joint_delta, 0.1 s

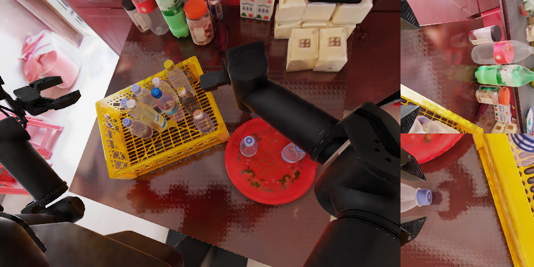R joints -62 -28 82 -83 24 37 78, 487 -130 58, 3 -7 -100, 95 32 0, 55. L joints 3 7 48 -129 -31 46 -90, 375 452 235, 76 -28 -58, -35 -94 -1, 103. Camera 195 -181 731, 19 27 -94, 25 -94 -22

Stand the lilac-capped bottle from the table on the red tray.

R517518503551494473470491
